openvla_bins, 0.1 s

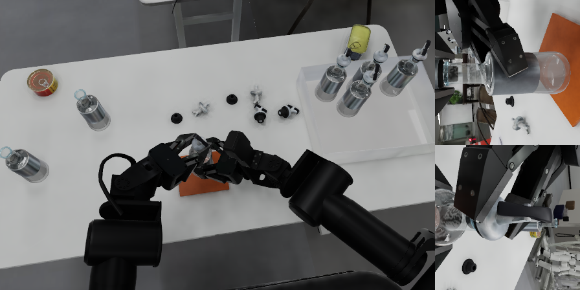R -46 27 843, -84 -16 52, 38 -86 35, 58. L -44 1 767, 64 -45 62, -71 -66 26, 34. Camera 879, 0 -37 -93

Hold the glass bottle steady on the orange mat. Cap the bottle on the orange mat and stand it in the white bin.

128 128 128 128 128 128 42 129 124 123 132 129 129 0
